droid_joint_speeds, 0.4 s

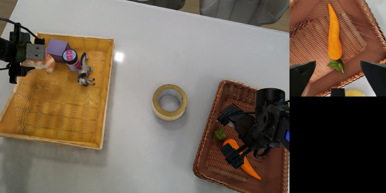R joints -8 110 56 -34 0 -44, 300 -285 132, 1 0 -100, -61 79 -1, 78. L joints 12 153 123 -46 21 106, 544 336 118, 28 -28 -92, 95 -2 30, 51. Camera 147 -26 895, 35 2 -94, 5 -100 0

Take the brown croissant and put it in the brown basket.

[0.00, -0.05, -0.01, -0.04, 0.00, 0.00, 0.00, 0.01, -0.02, 0.01, -0.03, 0.00, 0.01, 0.61]
